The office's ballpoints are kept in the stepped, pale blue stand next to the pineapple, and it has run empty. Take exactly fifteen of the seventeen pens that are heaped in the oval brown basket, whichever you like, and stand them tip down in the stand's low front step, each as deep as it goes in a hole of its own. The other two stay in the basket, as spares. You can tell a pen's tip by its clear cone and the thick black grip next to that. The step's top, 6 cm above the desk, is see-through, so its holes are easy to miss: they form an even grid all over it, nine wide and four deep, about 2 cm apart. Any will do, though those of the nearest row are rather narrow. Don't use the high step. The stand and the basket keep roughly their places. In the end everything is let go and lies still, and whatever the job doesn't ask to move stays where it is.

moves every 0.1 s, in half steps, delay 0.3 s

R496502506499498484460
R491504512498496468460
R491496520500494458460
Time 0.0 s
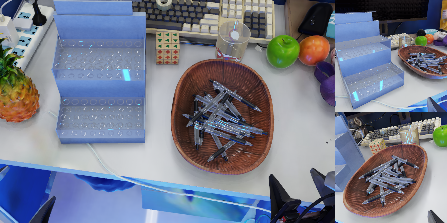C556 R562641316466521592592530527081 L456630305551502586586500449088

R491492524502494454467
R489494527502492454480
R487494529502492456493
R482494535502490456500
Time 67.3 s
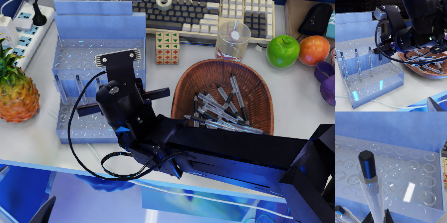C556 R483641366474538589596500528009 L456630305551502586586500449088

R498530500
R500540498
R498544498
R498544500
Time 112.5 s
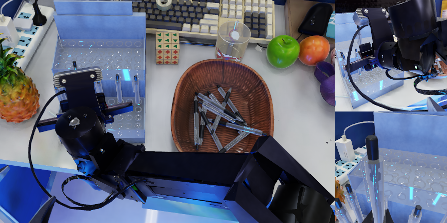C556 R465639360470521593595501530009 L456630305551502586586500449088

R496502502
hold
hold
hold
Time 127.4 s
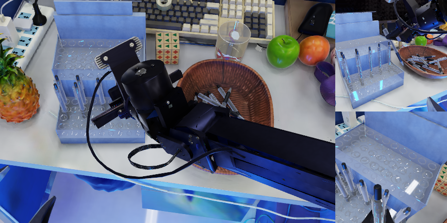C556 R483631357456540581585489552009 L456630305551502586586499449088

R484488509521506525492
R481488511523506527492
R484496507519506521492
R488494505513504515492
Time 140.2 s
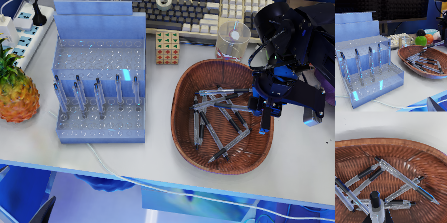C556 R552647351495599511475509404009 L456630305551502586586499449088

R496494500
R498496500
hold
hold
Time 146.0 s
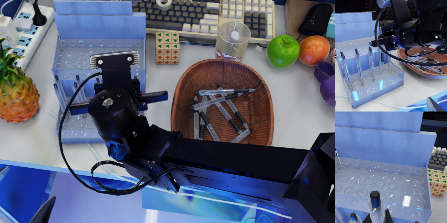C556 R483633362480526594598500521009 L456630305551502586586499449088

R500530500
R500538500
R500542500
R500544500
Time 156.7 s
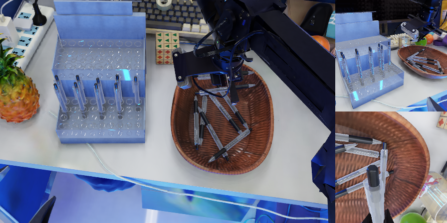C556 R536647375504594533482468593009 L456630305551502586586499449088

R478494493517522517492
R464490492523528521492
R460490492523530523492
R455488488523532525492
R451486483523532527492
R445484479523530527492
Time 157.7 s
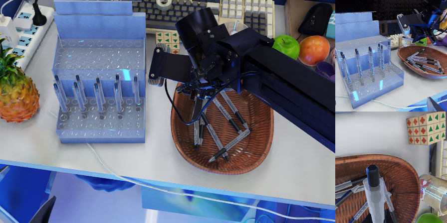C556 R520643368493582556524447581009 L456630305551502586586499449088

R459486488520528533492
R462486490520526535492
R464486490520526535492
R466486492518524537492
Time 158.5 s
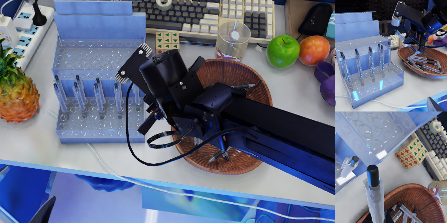C556 R504639360481561577570453554010 L456630305551502586586499449088

R476488501518518541492
R478488503518518543492
R480492503516516543492
R482498505514514543492
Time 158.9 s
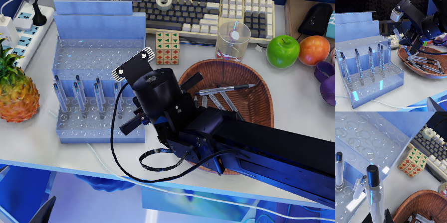C556 R500638360477549584583465543010 L456630305551502586586499449088

R484500507514514543492
R484500507512510539492
R486500507510508533492
R490500505509506520492
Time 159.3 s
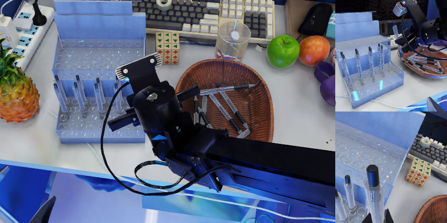C556 R496637360473535590593486534010 L456630305551502586586499449088

R492504506505504510491
R492506508
R494508508
R498504506
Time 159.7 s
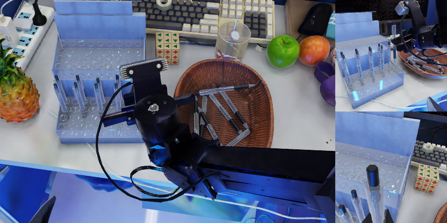C556 R494636361471526592595498531010 L456630305551502586586499449088

R500504502
hold
hold
hold
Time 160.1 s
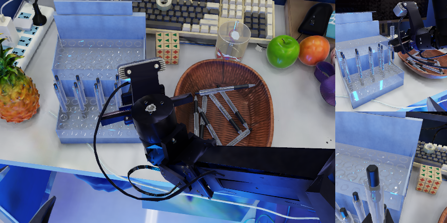C556 R493637362471526592595498531009 L456630305551502586586499449088

hold
hold
hold
hold
R500504502498502502492
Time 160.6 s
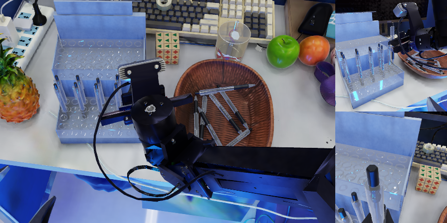C556 R493637362471526592595498530009 L456630305551502586586499449088

R500508502496502504492
R500514502
R500520500
R500526500
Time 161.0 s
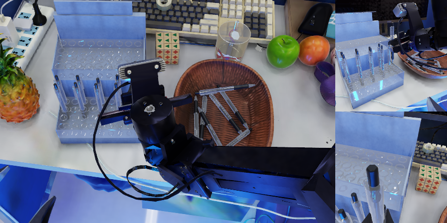C556 R493637362472526592596500529009 L456630305551502586586499449088

R502528500
R502536500
R502542502
R502544502
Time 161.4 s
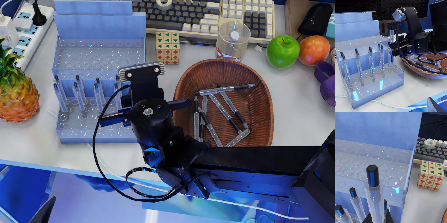C556 R493642362472527592596500529009 L456630305551502586586499449088

R500544502
R500534500
R500528500
R500516500
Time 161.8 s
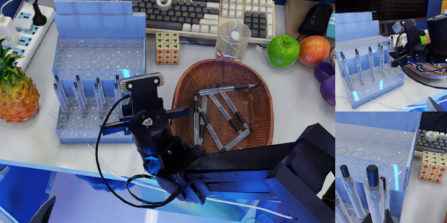C556 R493650363473527592596500529009 L456630305551502586586499449088

R502510500
R500506500498498500514
R500506500498498500513
R502506500498498500509
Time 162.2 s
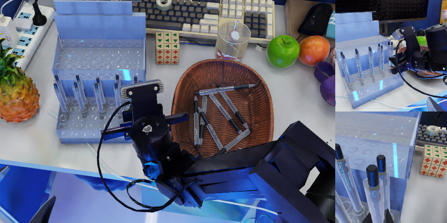C556 R493653363473526592596500528009 L456630305551502586586499449088

R502506500
R500506498
R500504498
R505502488
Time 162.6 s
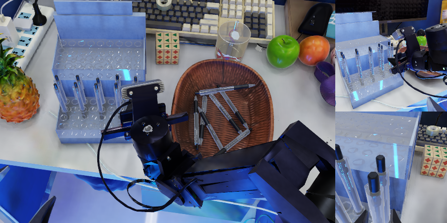C556 R493653363472526592596501529021 L456630305551502586586499449088

R509500476498500496500
R515490471497498482500
R522484469496496470500
R541490476492494460500
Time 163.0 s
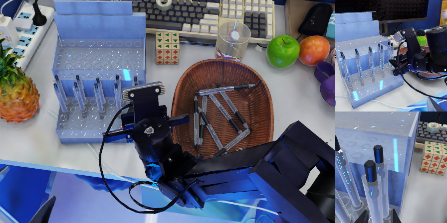C556 R494655361472529592596500529021 L456630305551502586586499449088

R557498483490494455500
R568500503490492455500
R571504520488490457500
R553504517492492470500
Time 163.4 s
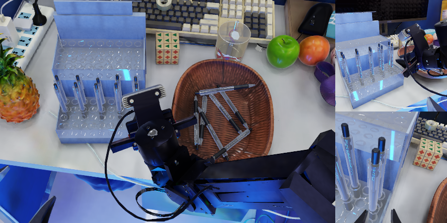C556 R500652356475538589593482533021 L456630305551502586586499449088

R549504522491490472500
R549502530490486467500
R545500528493490474500
R543500528491488472500
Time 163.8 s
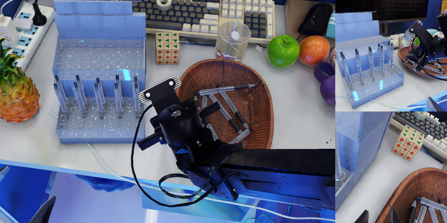C556 R511653359480549585585466540021 L456630305551502586586499449088

R544502532488482465500
R552502539486480461500
R550506533486480459500
R541510526484478459500
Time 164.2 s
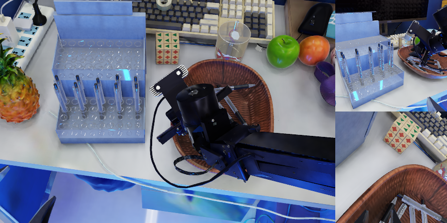C556 R520653367484557581575454548021 L456630305551502586586499449088

R537510522482476461500
R535510520480476461500
R533510516480476463500
R531510512480474463500
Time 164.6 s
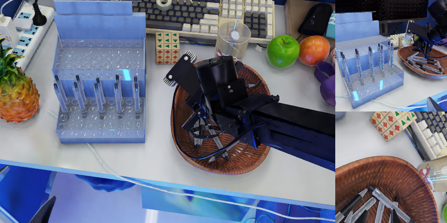C556 R530654374490567573556443560021 L456630305551502586586499449088

R530508510480474465500
R526506507480472465500
R524506505478472467500
R522506501478470467500
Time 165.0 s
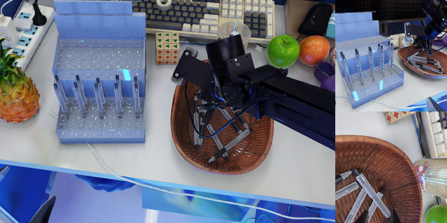C556 R536655378496577564534441573021 L456630305551502586586499449088

R520508499478472469500
R512506497483480479500
R512506495483480481500
R514502497479476477500
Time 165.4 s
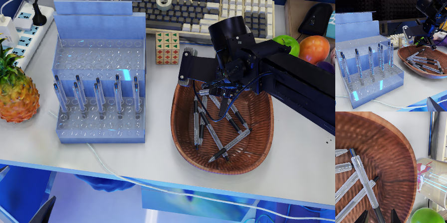C556 R540655380502584554510446584021 L456630305551502586586499449088

R512502497483480483500
R514504493487484485500
R514504497487484487500
R510502499490488492500
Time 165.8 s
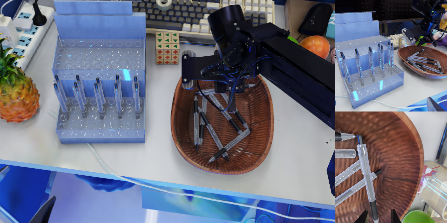C556 R542655381505589546494454589021 L456630305551502586586499449088

R506502494494494496500
R502500494
R500500494
R500500494
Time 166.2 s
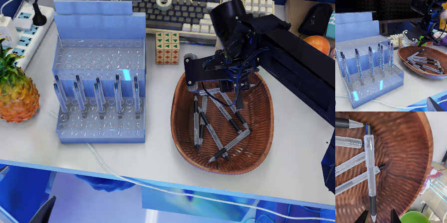C556 R543656381507590543487459590021 L456630305551502586586499449088

R500500494
R500500496
hold
hold
hold
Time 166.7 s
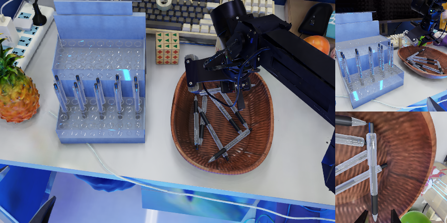C556 R543656381507591542486459590021 L456630305551502586586499449088

hold
R488510495
R480524493
R478542499500500498500
R484554509
R497554516
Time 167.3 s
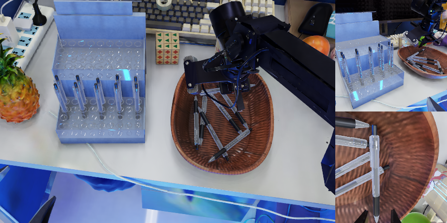C556 R541658379507591541484460590021 L456630305551502586586499449088

R503546518
R505532518
R507528516
R507520512
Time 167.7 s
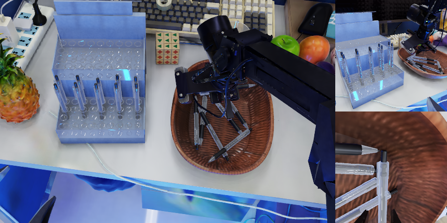C556 R539667381507591541484461590021 L456630305551502586586499449088

R505514512
R505508510
R506506508
R504504504
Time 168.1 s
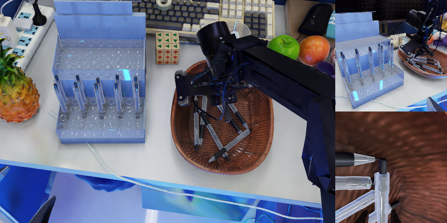C556 R539671383507591541485461591021 L456630305551502586586499449088

R504502502
R504502502500502498479
R504502502500502498479
R504502502500502498491
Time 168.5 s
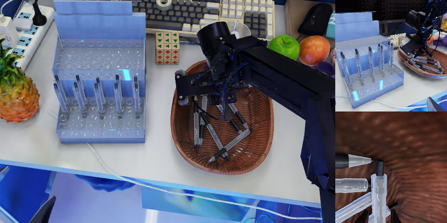C556 R539671383507591541485460590021 L456630305551502586586499449088

R504502500500502500492
R502502500500502500492
R502494500
R502484500
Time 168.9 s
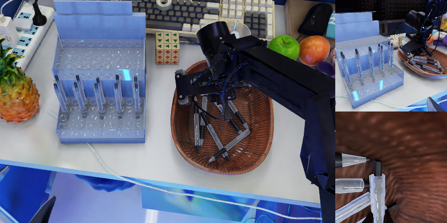C556 R539671384507591541485460590009 L456630305551502586586499449088

R502472498
R500460500
R500444502504502502492
R500430502508504506492
R498422502515510515492
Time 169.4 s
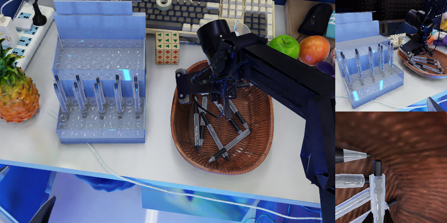C556 R540668383508591540485461591009 L456630305551502586586499449088

R498420502519516521492
R496422504523518527492
R494426504523516529492
R492450506515510521492
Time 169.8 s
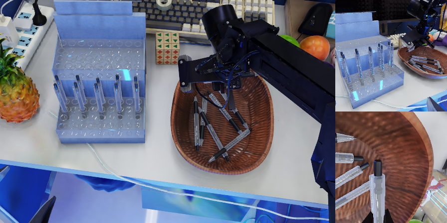C556 R540656384506588547492454588009 L456630305551502586586499449088

R492474506507504512492
R494492502504500506492
R496494502
R496490502
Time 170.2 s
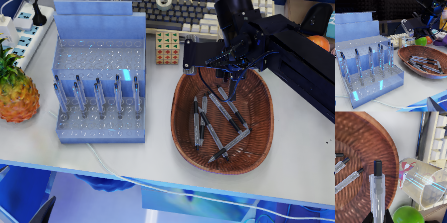C556 R540648384500584554504446584009 L456630305551502586586499449088

R496486502
R496490502
R498496502
hold
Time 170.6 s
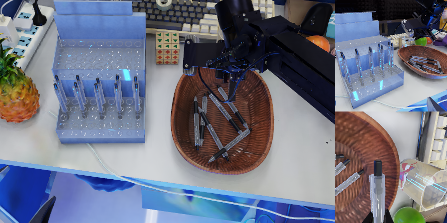C556 R540647384499583555505445583009 L456630305551502586586499449088

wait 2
R482492493507506512492
R465484486517512525492
R443470481520514531492
R431464478520514531492
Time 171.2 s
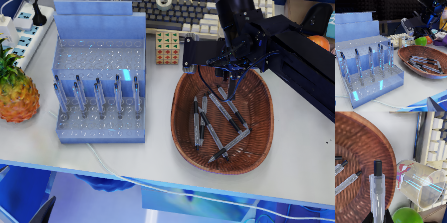C556 R540647384498583556507444582009 L456630305551502586586499449088

R445470481517510525492
R449472477513510523492
R449470473513512523492
R440466467515512523492
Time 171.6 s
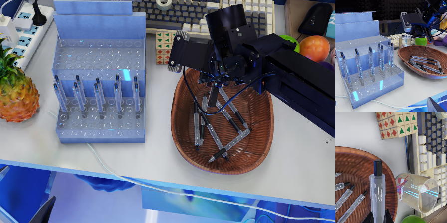C556 R528642379487574566524438575009 L456630305551502586586499449088

R438468467515510525492
R442470467515510525492
R444470467515510527492
R442470465513510527492
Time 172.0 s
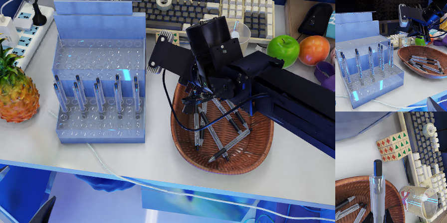C556 R517637372481566572537437568009 L456630305551502586586499449088

R440470465513510527492
R440472465513510527492
R440474465513510529492
R440476467513508529492
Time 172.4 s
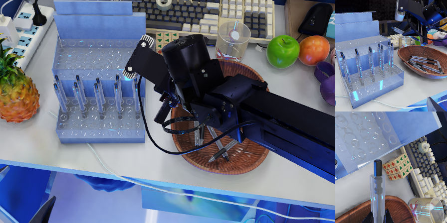C556 R505632364474557578550439562009 L456630305551502586586499449088

R440476467513508529492
R435480469513508529492
R433486473511506529492
R435494475509506528492
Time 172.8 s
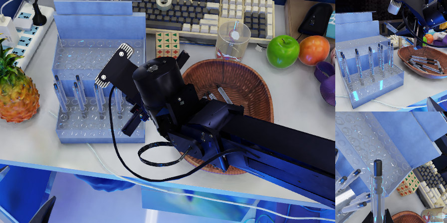C556 R491627356466544583563445555009 L456630305551502586586499449088

R433498479510506531492
R429500482512504535492
R446500489509504526492
R448500497508504530492
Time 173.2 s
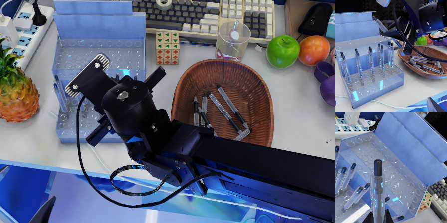C556 R480626351461534586572453551009 L456630305551502586586499449088

R442504503512502539492
R440510505512498545492
R448508507512498545492
R455502512512496547492
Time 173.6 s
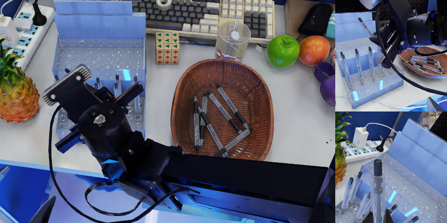C556 R468628350456521587580466549009 L456630305551502586586499449088

R461502510512492545492
R476498507508494530492
R482498509507494528492
R482498509507494528492
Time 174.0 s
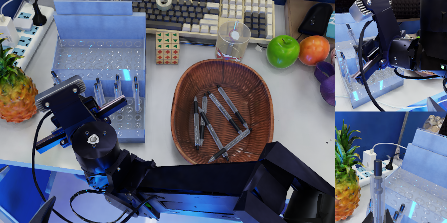C556 R460632351451503587586485549009 L456630305551502586586499449088

R484506507505494522492
R486504505503496514492
R488502507504498508492
R488506507
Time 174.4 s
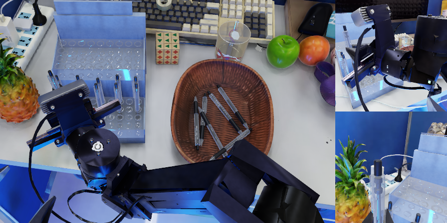C556 R457633353448493585585496552009 L456630305551502586586499449088

R488510507
R488510507
R492510506
R496508504
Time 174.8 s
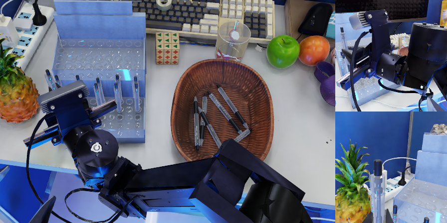C556 R455633354448490585585499553009 L456630305551502586586499449088

R496506502
R496506500
R498508500
R498508500
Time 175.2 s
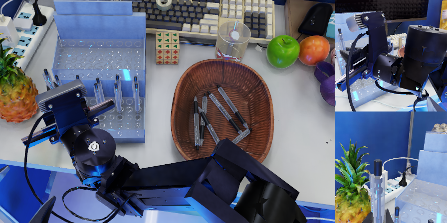C556 R454633355448489585585499552009 L456630305551502586586499449088

R498504500
hold
hold
hold
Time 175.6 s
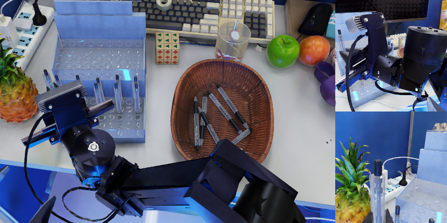C556 R454634355448490585585499553009 L456630305551502586586499449088

R500504500
R500508500
R500514500
R500516502498500500492
R502520502
R502524502
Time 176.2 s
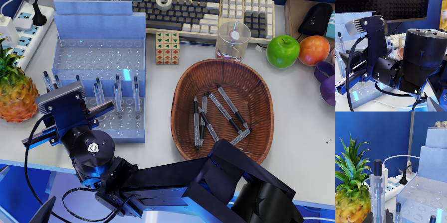C556 R454636355447490584585499553009 L456630305551502586586499449088

R500532502
R500536500
R500536502
R502534502
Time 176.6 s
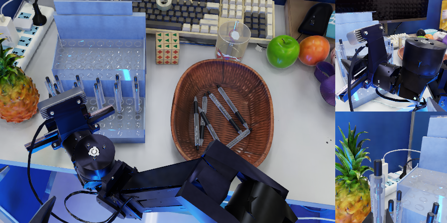C556 R454642355447492585585498553009 L456630305551502586586499449088

R502526502
R502520502
R500508502
R502504500
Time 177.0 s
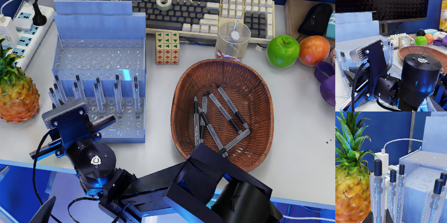C556 R454650355447492585585498553009 L456630305551502586586499449088

R502498500502500504514
R502496500502500504513
R502498500500500502509
hold
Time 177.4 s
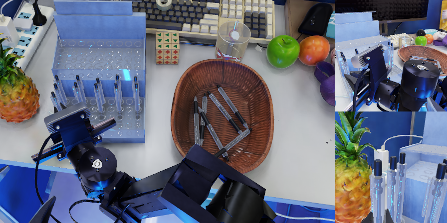C556 R453651355447491585585498553011 L456630305551502586586499449088

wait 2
R508496490
R515494483
R529486473490502496500
R542482468482504491500
